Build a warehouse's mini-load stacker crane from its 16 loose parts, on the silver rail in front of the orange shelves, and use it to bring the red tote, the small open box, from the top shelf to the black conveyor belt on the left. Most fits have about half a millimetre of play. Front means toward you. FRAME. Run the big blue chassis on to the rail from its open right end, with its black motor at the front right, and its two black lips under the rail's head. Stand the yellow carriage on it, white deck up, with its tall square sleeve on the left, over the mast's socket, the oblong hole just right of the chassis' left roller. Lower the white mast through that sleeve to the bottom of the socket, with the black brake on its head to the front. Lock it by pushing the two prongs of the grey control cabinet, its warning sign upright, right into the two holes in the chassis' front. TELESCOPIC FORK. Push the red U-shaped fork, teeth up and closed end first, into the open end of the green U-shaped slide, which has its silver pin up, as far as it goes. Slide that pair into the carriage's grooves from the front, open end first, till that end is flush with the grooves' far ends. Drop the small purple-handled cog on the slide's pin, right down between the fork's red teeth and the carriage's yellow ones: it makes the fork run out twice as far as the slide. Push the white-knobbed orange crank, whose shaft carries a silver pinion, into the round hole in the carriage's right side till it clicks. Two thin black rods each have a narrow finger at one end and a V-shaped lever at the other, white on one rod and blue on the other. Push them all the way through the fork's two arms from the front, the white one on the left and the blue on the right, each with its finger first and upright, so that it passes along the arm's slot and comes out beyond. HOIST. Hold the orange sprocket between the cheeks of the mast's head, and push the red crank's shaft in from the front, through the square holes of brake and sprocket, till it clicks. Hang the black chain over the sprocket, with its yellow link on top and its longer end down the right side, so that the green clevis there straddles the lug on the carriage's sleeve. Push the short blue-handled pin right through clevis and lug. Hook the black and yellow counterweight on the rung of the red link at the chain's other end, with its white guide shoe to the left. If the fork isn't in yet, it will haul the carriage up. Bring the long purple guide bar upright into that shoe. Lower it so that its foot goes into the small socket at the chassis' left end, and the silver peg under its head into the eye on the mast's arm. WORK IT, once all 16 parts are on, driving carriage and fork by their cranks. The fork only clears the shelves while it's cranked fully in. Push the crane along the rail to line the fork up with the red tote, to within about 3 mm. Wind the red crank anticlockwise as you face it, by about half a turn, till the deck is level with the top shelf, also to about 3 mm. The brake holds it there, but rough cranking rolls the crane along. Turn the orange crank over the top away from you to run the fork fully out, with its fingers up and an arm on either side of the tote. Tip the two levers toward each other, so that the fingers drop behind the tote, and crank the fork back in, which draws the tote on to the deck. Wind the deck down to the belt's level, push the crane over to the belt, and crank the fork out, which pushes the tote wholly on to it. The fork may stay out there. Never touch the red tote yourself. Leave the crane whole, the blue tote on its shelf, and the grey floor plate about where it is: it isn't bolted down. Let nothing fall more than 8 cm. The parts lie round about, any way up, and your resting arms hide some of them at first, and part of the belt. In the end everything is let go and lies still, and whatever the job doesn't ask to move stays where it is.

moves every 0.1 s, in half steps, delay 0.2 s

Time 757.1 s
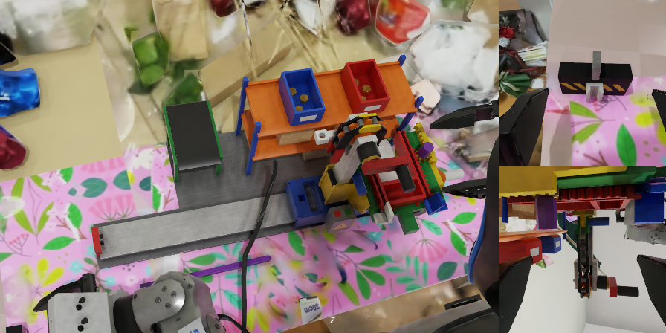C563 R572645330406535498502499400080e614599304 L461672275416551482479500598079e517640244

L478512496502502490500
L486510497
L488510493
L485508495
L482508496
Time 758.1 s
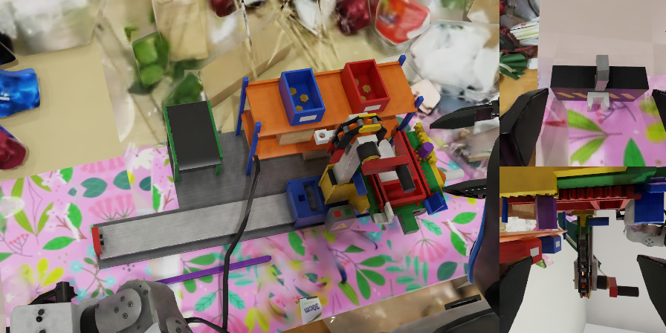C563 R572645330406535498502499400080e614599304 L455676274422560484480500598079e516640245

L491500497
L492498497
L494498498
L494496498
L494496498
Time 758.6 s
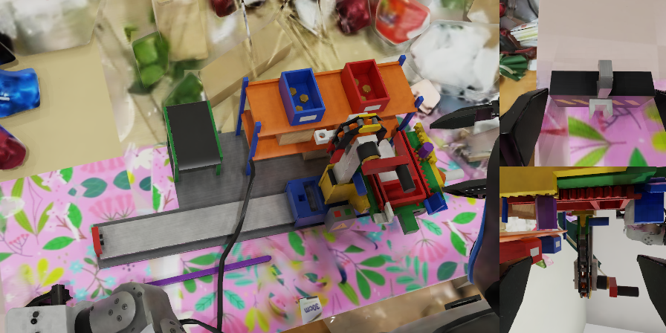C563 R572645330406535498502499400080e614599304 L454677273422560484481501598079e515640245

L494496498
L496496499
L496496499
L496496499
L496496499
L496496499
L496496499
L496496499
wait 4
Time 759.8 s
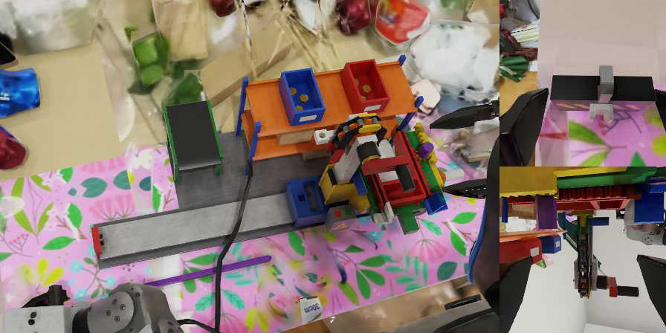C563 R572645330406535498502499400080e614599304 L453677273421559484480500598079e515640245

L500500500500500500474
L500500500500500500474
L500500500500500500485
L500500500500500500488
L500500500500500500488
L500500500500500500488
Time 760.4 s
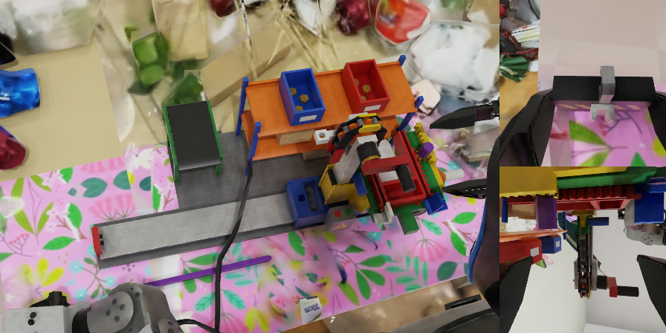C563 R572645330406535498502499400080e614599304 L453677273421559484480501598066e515640245

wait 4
L500490500
L500482500
L500458500
L497438501
L511446510503516503490
L525466520501532503490
L537482528501544503490
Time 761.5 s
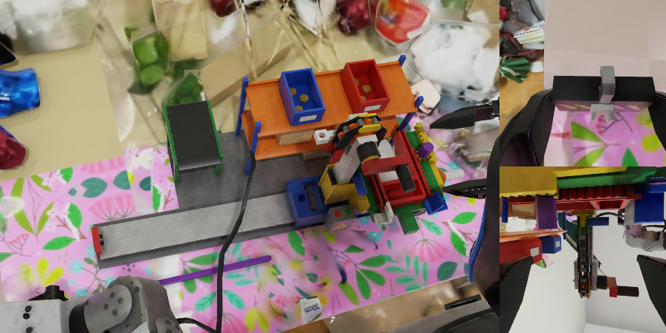C563 R572645330406535498502499400080e614599304 L454669273421560485482501598066e515640243

L540482542504548501490e519494466
L539482540504548501490e514492467
L538480535501546503490
L537480533501546504490
L540482536503546503490
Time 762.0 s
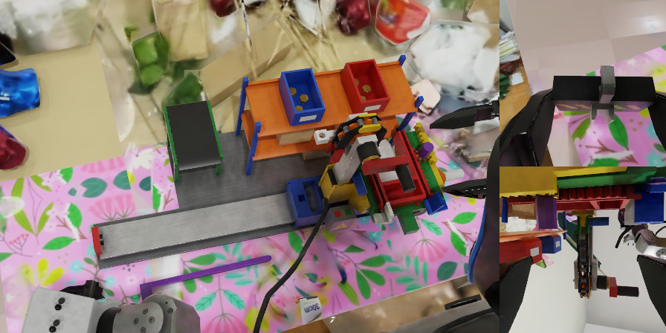C563 R572645330406535498502499400080e614599304 L462666279421560512516502599066e517638234

L540484536504546501490
L541484534502546501490
L543484533502546501490
L545486533503546499490
L543486533503546499490
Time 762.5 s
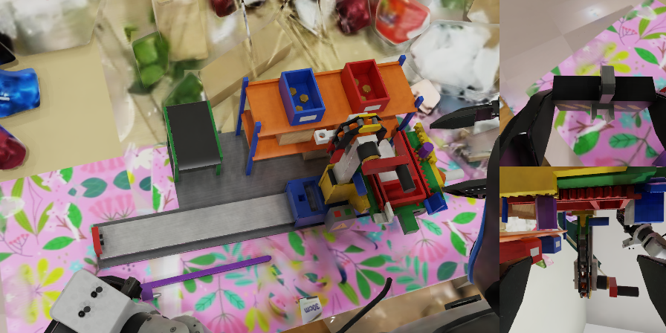C563 R572645330406535498502499400080e614599304 L470664285429559538550503587066e514635227

L544486531503544499490
L545486529503544499490
L545486529503544497490
L541486528503542499490
L536488524503534499490
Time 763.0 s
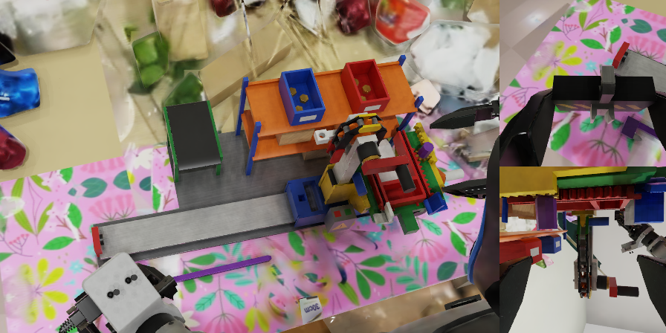C563 R572645330406535498502499400080e614599304 L479661292447560560577503564066e509631222

L530490517503528499490
L517492511503516497490
L514492509503514497490
L514492509503512499490
L513490511504514501490
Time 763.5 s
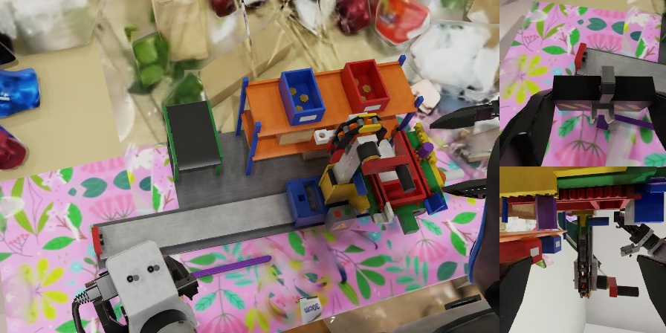C563 R572645330406535498502499400080e614599304 L485660295461560570588503547066e503629221

L515490512504514499490e477488500
L515488512504516499490e472486501
L510488512505512498490
L506492506503504497490
L501492504
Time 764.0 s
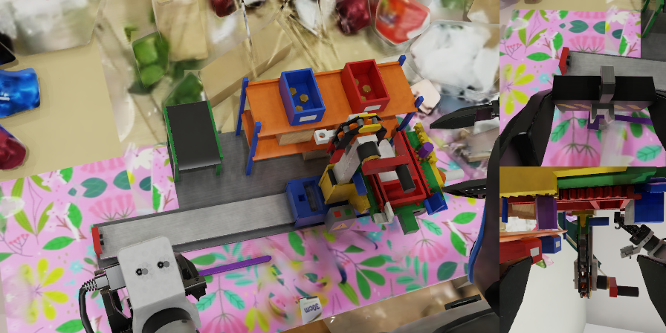C563 R572645330406535498502499400080e614599304 L488660297470560574593504535066e500627221

L499494504
L499494504
L497494503
L497494503
L497494503
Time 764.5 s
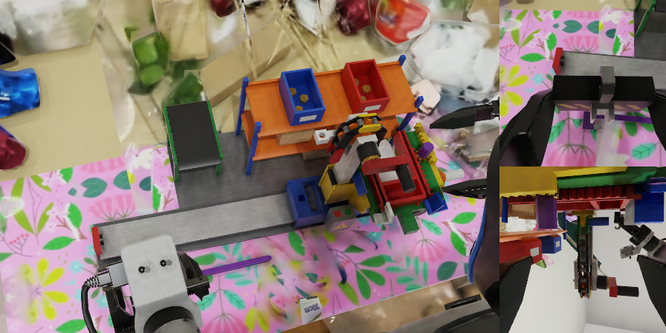C563 R572645330406535498502499400080e614599304 L488660297471561574594503534066e499627221

L497494503
L497494503
L497494503
L497492503
L497494503
L497494503
L497492503
L497494503
L497494503
L497494503
L497494503
L497494503
L497494503
L497494503
L497494503
L495494502
L497494503
L495494502
L511490510502516501490
L525486520502532501490
L537484526502542501490
L540486525502542501490
L542490524500544500490
